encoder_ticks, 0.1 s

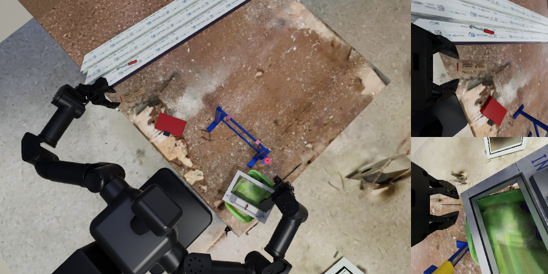R joints -56 -47 47 -74 67 -65 54, 551 -324 72, 33 -2 -94, 6 100 0, 41. L joints 64 50 61 -103 30 33 -52, 239 616 76, 48 -18 -86, -34 -94 0, 65. Camera 247 -63 1492, 13 13 -98, 72 -69 0
1412,1514,2581,1203,2814,1311,2660,41,2779,2616,2740,871,2391,2429,1458,65

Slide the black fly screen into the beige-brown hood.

1412,1514,2581,1203,2814,1311,2660,41,2781,2618,2732,910,2380,2397,1446,66
